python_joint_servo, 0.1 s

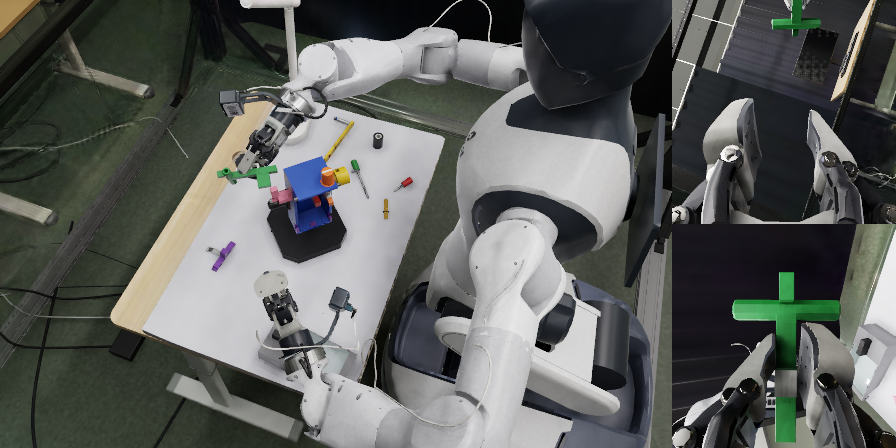R joints -17 -73 25 -80 49 32 27, 518 158 355, 29 90 -32, 12 -36 -93, 15. L joints 41 -1 6 -103 71 54 51, 395 325 302, 68 -66 32, 10 -35 -93, 35. Camera 110 743 1244, 19 -51 -84, -94 -35 0
right.servo_j([-0.300, -1.271, 0.433, -1.393, 0.858, 0.555, 0.474])
right.gripper.move(0.015)
left.servo_j([0.713, -0.015, 0.107, -1.801, 1.240, 0.950, 0.883])
left.gripper.move(0.035)

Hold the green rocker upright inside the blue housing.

right.gripper.move(0.000)
left.servo_j([0.672, -0.037, 0.071, -1.855, 1.334, 0.895, 0.749])
left.gripper.move(0.036)
